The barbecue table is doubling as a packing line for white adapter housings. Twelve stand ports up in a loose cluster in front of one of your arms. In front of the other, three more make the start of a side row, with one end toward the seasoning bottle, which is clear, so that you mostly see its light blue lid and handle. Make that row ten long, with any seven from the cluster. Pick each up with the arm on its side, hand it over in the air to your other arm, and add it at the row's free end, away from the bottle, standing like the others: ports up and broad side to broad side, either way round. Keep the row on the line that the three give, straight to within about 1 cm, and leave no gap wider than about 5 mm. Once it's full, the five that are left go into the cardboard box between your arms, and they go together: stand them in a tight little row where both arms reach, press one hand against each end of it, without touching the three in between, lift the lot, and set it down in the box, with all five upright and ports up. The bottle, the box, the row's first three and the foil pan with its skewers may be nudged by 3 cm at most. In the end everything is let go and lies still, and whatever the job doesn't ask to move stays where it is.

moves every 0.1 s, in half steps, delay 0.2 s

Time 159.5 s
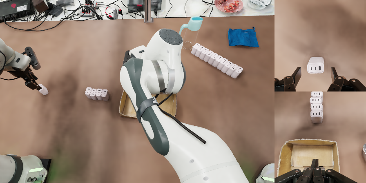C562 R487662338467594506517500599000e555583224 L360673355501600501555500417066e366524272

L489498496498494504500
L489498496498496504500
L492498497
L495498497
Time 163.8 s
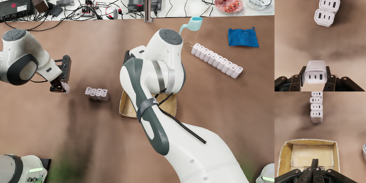C562 R487662338467594506517500599000e555583224 L399675349499600502503502400044e374525272

L576534506496524498490
L549524508497514500490
L532516510499508498490
L521506509
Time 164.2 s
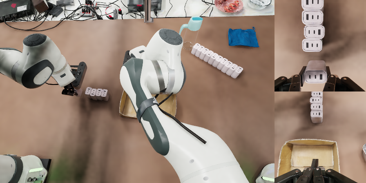C562 R487662338467594506517500599000e555583224 L412678347499600501486501401044e377526277

L515502508
L514498507
L514498507
L512500505
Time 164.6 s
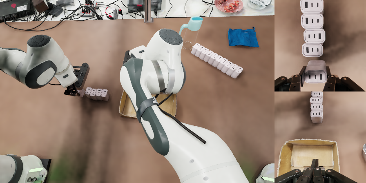C562 R487662338467594506517500599000e555583224 L414680348499600500484500401044e377527280

L510502502
L504502499
hold
hold
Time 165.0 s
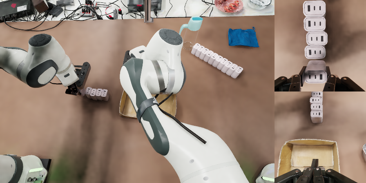C562 R487662338467594506517500599000e555583224 L415680349500600501483501401044e378528280

hold
hold
hold
hold
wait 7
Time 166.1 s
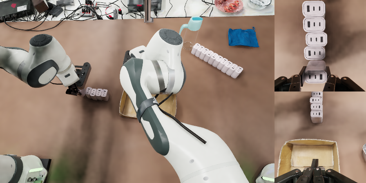C562 R487662338467594506517500599000e555583224 L416681348500600500483500401044e378528281

R497508503499502498500e499496508
R488528505495502494500e498486531
R472548508492504488500e497472561
R447550512491502484500e497456592
R411526513492500488500e504442615
R377480516496498498500e512432627
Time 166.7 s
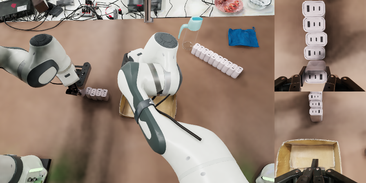C562 R485667338470595505519500598000e555582228 L416681348500600500483500401044e378528281

R359430521501496510500e520430622
R366402522502496517500e526436607
R403412520502498514500e522454581
R454454513498500507500e515476551
